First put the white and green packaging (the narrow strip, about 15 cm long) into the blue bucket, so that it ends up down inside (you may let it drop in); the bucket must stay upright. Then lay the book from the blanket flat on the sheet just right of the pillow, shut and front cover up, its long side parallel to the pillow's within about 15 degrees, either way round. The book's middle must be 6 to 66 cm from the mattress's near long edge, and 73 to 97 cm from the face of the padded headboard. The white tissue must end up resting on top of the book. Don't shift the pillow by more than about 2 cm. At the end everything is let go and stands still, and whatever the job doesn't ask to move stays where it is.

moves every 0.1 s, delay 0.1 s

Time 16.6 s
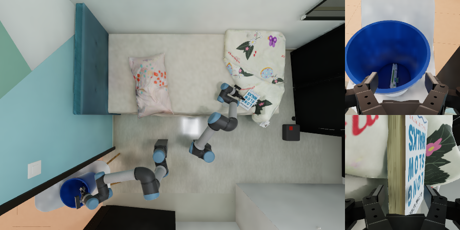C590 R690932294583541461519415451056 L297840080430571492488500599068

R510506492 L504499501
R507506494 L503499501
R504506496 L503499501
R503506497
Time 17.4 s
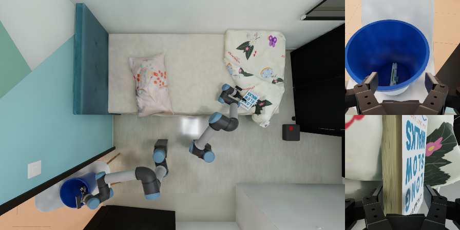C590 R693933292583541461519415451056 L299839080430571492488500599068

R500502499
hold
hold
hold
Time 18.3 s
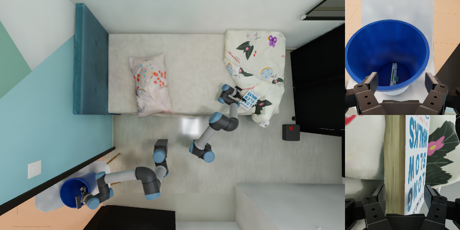C590 R693934291583541461519415451049 L299839080430571492488500599068

R500499500500500500460
R500499500500500500470
R500499500500500500470
R500500500500500500470
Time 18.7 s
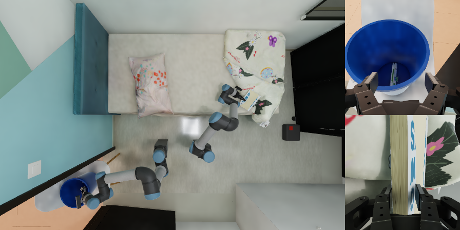C590 R693934291583540461519415452030 L299839080430571492488500599068

hold
R500493498
R499487495
R499476490
R500466486
R500457484500500500473
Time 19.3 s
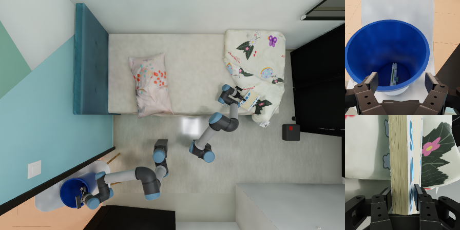C590 R693931290583540461519414452026 L299839080430571492488500599068

R500450482500500500475
R498436485500500500476
R496424489500500500478
R472429496499496502479
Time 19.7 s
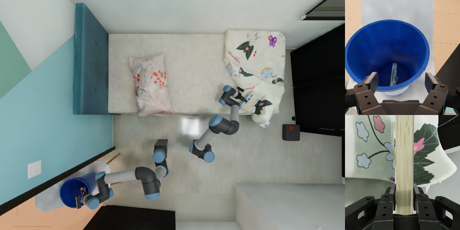C590 R693922287583540461519414452021 L299839080430571492488500599068

R448438502498493504479
R423457507497489506479
R405473510496486507490
R394485512495485508490
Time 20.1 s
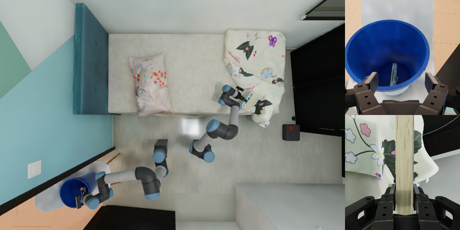C590 R683905286583542465524414455021 L299839080430571492488500599068

R388492513495484508490
R386495513495483508490
R384497513495483508490
R384498513495483509490
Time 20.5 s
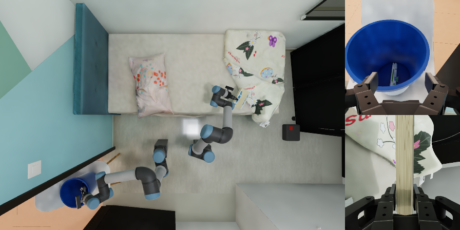C590 R657903290584547474536415462021 L299839080430571492488500599068

R384498513495483509490
R383498513495483509490
R383498513495483509490
R383498512495483509490
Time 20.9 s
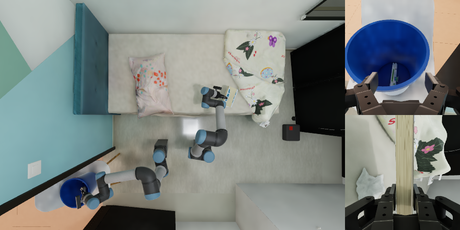C590 R629903294584552484547416472021 L299839080430571492488500599068

R383498513495483509490
R383497513495482509490
R383497514495482509490
R383496514495482509490
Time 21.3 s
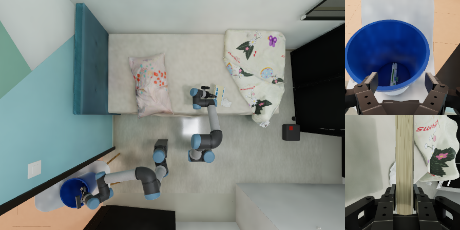C590 R601904297581558493557419484021 L299839080430571492488500599068

R383496514495483509490
R384498514495483508490
R386500513495484508490
R393504512495485508490
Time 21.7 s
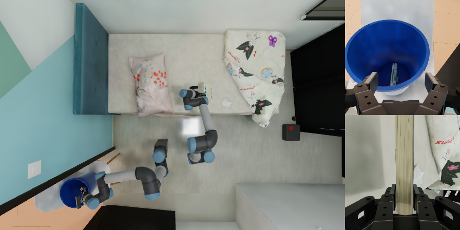C590 R577904300577564501563423494021 L299839080430571492488500599068

R401507511496486507490
R415513509496489506490
R428518508497491505490
R446523505498494503490
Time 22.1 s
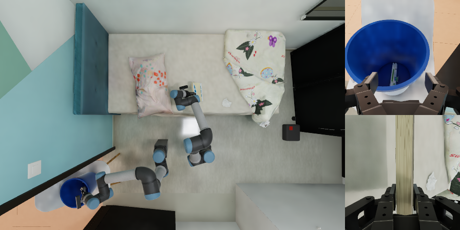C590 R550906303572569508569428506021 L299839080430571492488500599068

R460526504499496502490
R472528502
R479529502
R485527501
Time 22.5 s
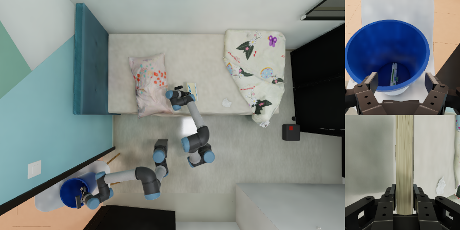C590 R539912304570571510570429511021 L299839080430571492488500599068

R488524501
R491517501
R494511501
R496506501
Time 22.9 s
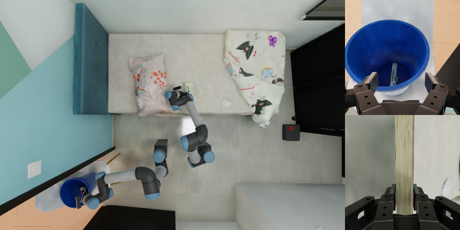C590 R537918304570571510570429511021 L299839080430571492488500599068

R497503501
R498501501
R498500501
R498499501
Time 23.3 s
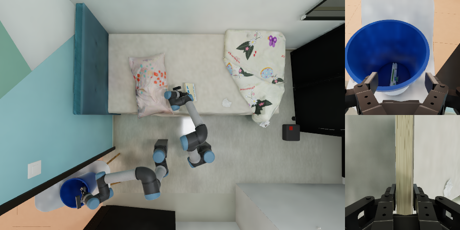C590 R536919304570571510570429511021 L299839080430571492488500599068

hold
hold
hold
hold
